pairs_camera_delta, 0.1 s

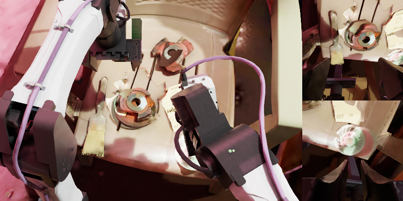R 110 83 660, 2 -14 99, 97 -22 -5, 23. L -88 -85 706, 4 19 98, 100 0 -5, 87. Camera 801, 0 -37 -93

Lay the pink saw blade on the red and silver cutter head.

R: position x=+2 y=+1 z=+6 rotation rx=+5.4 ry=+5.4 rz=-5.7 grip=-1 | L: position x=-19 y=-28 z=-41 rotation rx=+6.9 ry=+2.0 rz=+6.5 grip=+1
